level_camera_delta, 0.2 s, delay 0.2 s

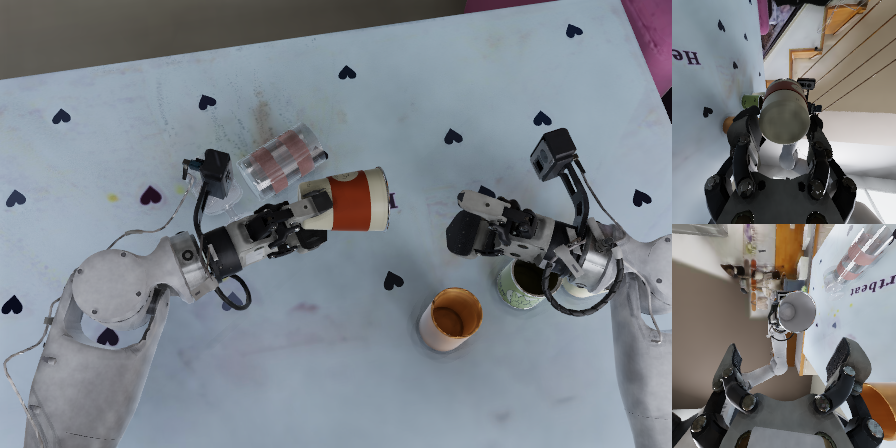R 133 652 250, -94 5 35, 8 99 7, 120. L -20 671 259, 89 10 44, 12 -99 -1, 61. Camera 904, 0 94 34, 100 0 0

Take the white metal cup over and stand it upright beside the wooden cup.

R487504500494497507500 L501492495500498489460
